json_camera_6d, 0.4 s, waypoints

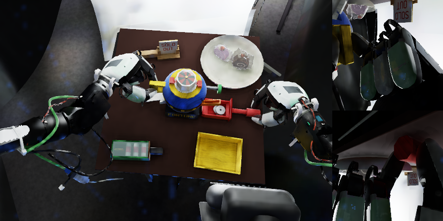R 259 5 796, -87 14 47, -6 92 -39, 19, tips 46 94 67, 47 49 71, 21 76 6, 35 74 -10, 48 73 -25. L -32 -63 741, 94 19 29, 8 -93 35, 13, tips 32 -89 70, 31 -50 73, 20 -73 13, 36 -71 1, 49 -73 -16. Camera 767, 0 -35 -94
{"right": {"position": [0.259, 0.005, 0.796], "rotation": [0.492, 0.363, 0.791, -0.060, 0.921, -0.385], "gripper": 0.019, "thumb": [0.046, 0.094, 0.067], "index": [0.047, 0.049, 0.071], "middle": [0.021, 0.076, 0.006], "ring": [0.035, 0.074, -0.010], "little": [0.048, 0.073, -0.025]}, "left": {"position": [-0.032, -0.063, 0.741], "rotation": [-0.332, 0.312, 0.890, 0.077, -0.932, 0.355], "gripper": 0.013, "thumb": [0.032, -0.089, 0.070], "index": [0.031, -0.050, 0.073], "middle": [0.020, -0.073, 0.013], "ring": [0.036, -0.071, 0.001], "little": [0.049, -0.073, -0.016]}}

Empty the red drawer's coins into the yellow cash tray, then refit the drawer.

{"right": {"position": [0.270, 0.013, 0.786], "rotation": [0.466, 0.424, 0.777, -0.083, 0.895, -0.439], "gripper": 0.000, "thumb": [0.046, 0.094, 0.067], "index": [0.047, 0.049, 0.071], "middle": [0.021, 0.076, 0.006], "ring": [0.035, 0.074, -0.010], "little": [0.048, 0.073, -0.025]}, "left": {"position": [-0.032, -0.063, 0.741], "rotation": [-0.332, 0.312, 0.890, 0.077, -0.932, 0.355], "gripper": 0.000, "thumb": [0.032, -0.089, 0.070], "index": [0.031, -0.050, 0.073], "middle": [0.020, -0.073, 0.013], "ring": [0.036, -0.071, 0.001], "little": [0.049, -0.073, -0.016]}}
